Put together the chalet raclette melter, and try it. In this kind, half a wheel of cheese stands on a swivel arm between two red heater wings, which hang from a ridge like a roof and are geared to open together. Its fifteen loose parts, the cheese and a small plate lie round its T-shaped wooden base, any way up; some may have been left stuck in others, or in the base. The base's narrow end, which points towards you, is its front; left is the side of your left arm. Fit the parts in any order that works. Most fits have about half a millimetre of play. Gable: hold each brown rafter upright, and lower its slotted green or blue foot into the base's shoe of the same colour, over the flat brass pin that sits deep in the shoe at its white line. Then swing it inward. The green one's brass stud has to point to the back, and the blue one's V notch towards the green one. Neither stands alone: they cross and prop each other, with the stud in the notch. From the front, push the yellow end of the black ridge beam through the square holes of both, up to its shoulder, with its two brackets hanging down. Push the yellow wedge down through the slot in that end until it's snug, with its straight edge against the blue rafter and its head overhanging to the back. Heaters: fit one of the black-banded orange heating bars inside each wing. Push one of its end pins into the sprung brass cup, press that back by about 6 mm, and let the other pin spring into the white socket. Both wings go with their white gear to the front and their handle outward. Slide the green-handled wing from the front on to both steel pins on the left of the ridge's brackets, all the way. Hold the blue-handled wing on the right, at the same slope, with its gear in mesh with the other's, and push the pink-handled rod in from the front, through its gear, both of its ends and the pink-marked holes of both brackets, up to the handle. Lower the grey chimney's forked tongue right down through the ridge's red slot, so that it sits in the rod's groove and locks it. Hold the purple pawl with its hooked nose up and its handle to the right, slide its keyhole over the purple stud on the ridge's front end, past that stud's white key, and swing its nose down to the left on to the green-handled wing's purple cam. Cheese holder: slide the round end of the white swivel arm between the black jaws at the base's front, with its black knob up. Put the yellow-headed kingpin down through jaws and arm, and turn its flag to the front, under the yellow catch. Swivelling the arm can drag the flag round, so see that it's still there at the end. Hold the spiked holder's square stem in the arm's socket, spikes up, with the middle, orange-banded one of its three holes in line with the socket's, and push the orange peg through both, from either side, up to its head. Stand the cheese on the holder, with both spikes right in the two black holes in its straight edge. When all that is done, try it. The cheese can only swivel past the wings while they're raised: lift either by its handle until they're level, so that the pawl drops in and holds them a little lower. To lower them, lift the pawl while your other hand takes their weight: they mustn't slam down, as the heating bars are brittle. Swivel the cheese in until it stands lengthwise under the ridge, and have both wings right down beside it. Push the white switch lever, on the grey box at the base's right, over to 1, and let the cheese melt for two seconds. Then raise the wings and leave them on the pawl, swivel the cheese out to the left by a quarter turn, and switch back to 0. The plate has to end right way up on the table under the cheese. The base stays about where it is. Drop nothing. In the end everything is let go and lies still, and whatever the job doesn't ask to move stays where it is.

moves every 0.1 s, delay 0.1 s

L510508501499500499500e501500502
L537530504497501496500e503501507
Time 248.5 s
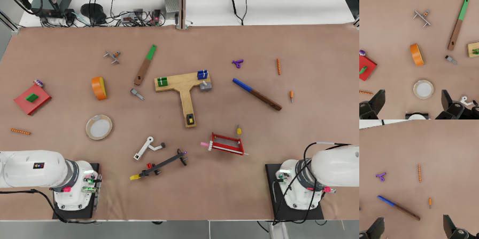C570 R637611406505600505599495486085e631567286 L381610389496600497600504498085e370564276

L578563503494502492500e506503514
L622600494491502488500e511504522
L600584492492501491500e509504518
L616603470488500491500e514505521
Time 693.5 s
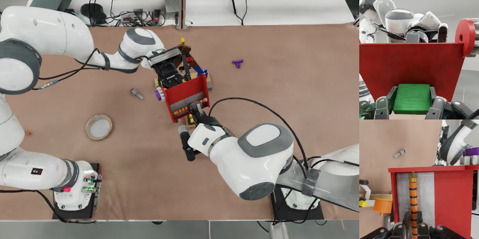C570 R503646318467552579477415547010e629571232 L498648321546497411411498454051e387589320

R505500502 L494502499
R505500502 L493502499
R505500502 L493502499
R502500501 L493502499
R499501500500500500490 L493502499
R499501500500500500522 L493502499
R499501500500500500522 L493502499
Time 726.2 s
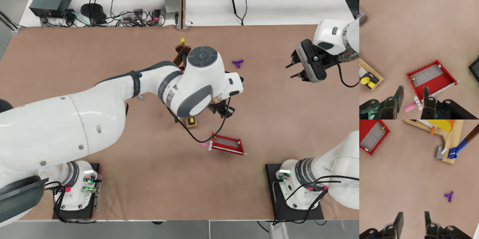C570 R595640349488595528459469586032e682586240 L533672319528596500580477444032e415578261

L507529493498487510500
L505534490497486511500
L506526494498488509500
L505530494499488509500
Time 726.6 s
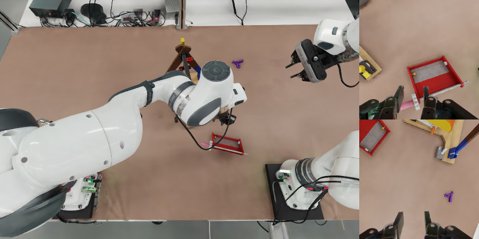C570 R595640349488595528459469586032e682586240 L534682314519598499587482453032e421583258

L504532494499488510500
L502533493499487510500
L503528496500489509500
L503524499500490508500
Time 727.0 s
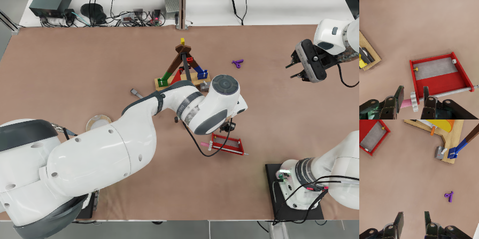C570 R595640349488595528459469586032e682586240 L534693310511599498592489462032e427589255

L503520500501491506500
L503516502500492505500
L502513502500493505500
L502509503500493505500
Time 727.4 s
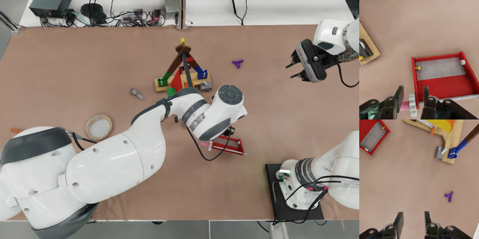C570 R595640349488595528459469586032e682586240 L533701307505600498595495468032e431594253

L502507504500494504500
L503506504500494503500
L503506504500494503500
L502506504500494503500
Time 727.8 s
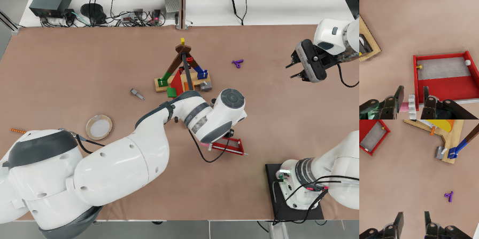C570 R595640349488595528459469586032e682586240 L533704306502600498596497471032e433596252

L502505505500495503500
L503502506501496503500
L503499507501496502500
L503497507500496502500
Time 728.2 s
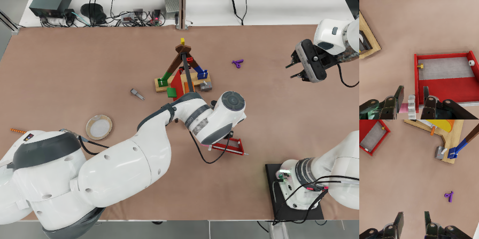C570 R595640349488595528459469586032e682586240 L533706305501600498596499473032e433598252

L503497507500497502500
L503497507500497502500
L503497508500497501500
L503497509501497501500
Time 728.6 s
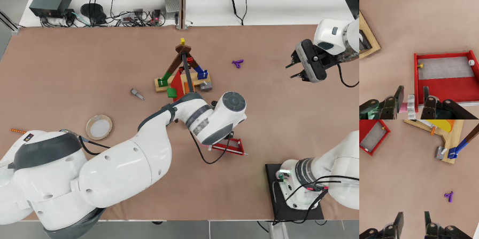C570 R595640349488595528459469586032e682586240 L533706305501600498596499473032e434598252

L503497509501497501500
L503497509501497501500
L503497509501497501500
L503497509501497501500
L502497508501497501500
L501498507
L500499504
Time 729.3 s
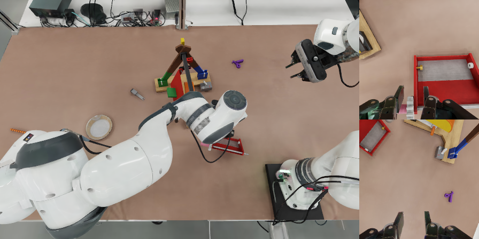C570 R595640349488595528459469586032e682586240 L533706306500600498597499475032e434599252

L500500502
hold
hold
L499499501
L499498501
L499498501
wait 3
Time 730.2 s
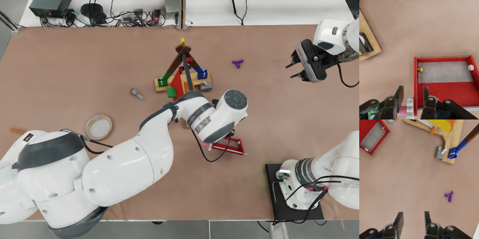C570 R595640349488595528459469586032e682586240 L534706307500600499597500475032e435599252

L499512500
L500524500499499500500
L500524500
L500527501
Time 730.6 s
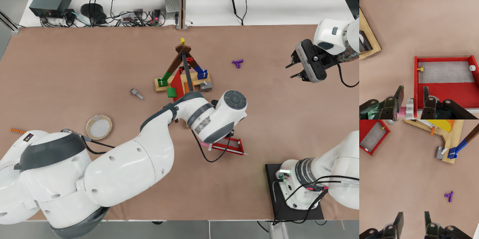C570 R595640349488595528459469586032e682586240 L533708307499600498597500477032e435600252

L502526502
L504524502500502497500
L505520502500502497500
L505517502500502497500
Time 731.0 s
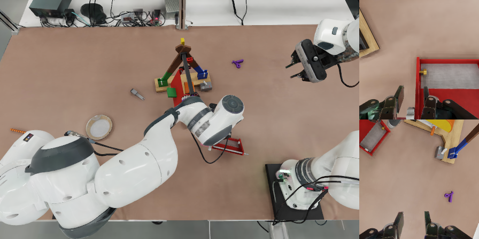C570 R595640349488595528459469586032e682586240 L532716307498600497598501478032e438604251

L504514501500502497500
L505512501500503497500
L504510501500503497500
L504510501500503497500
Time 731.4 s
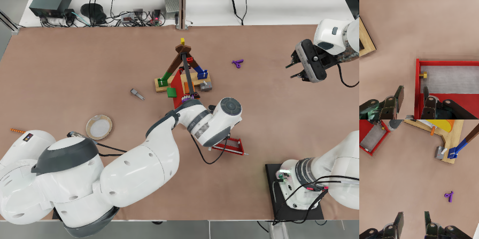C570 R595640349488595528459469586032e682586240 L532720307499600497598501479032e439606251

L504510501500503497500
L504511501500502498500
L504508501500502498500
L505506501500502498500
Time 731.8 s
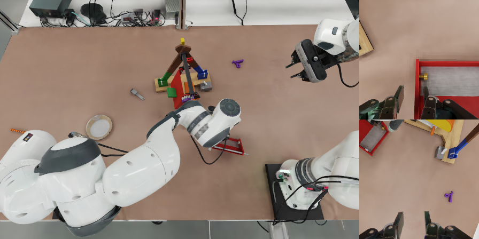C570 R595640349488595528459469586032e682586240 L532722307498600497598501478032e439607251

L505503501500502497500
L505502501500502497500
L504502501500502497500
L504502501500503497500
L504502501500503497500
L504502501500503497500
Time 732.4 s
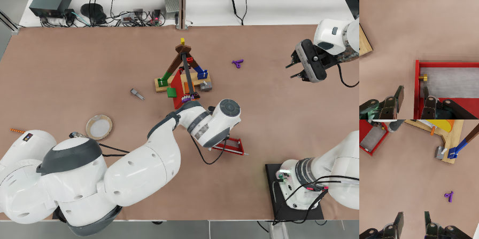C570 R595640349488595528459469586032e682586240 L533723307499600497598501478032e440608251

L504502500500502497500
L504502500500502498500
L502502500
hold
